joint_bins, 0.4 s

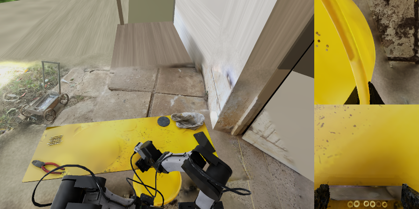R joints 48 97 38 7 -2 -3, 257 52 21, 40 47 -78, 77 -64 1, 77. L joints -94 88 23 -14 -25 18, 53 17 -34, 40 -20 -90, -85 30 -44, 8. Camera -101 -18 868, 67 -2 -74, -3 -100 0

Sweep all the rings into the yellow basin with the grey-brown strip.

127 86 88 123 127 125 101 128 128 128 128 128 128 0
